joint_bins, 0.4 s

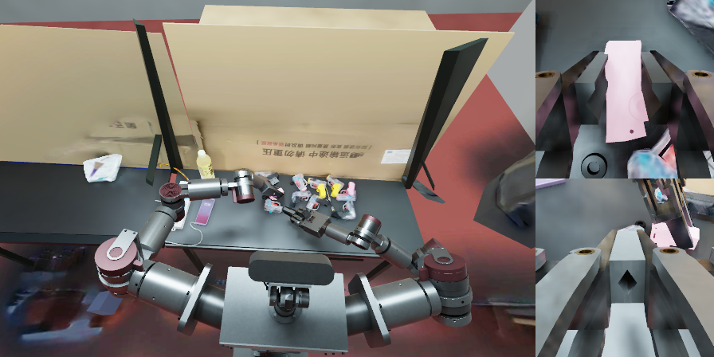R joints 131 -66 -129 -111 34 61 18, 382 -26 97, 53 69 -49, 80 -61 1, 0. L joints 15 85 -3 -64 -63 52 -27, 514 11 22, 31 -41 -86, -80 -60 0, 22. Camera -153 43 1222, 52 2 -85, 6 -100 2

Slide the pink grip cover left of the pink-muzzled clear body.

128 128 128 128 128 128 128 0 122 146 132 143 142 139 82 0
